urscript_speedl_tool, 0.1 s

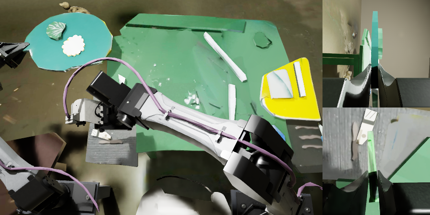R -150 660 164, -54 84 -3, -10 -3 99, 14. L -489 672 448, 62 3 78, 0 -100 4, 9. Camera 714, -2 95 31, 100 3 0

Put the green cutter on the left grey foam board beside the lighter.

speedl(in_tool([0.043, -0.124, 0.056, -0.09, -0.06, 0.16]), a=5) # right
rq_move(226) # right
speedl(in_tool([0.000, 0.000, 0.000, 0.00, 0.00, 0.00]), a=5) # left
rq_move(255) # left
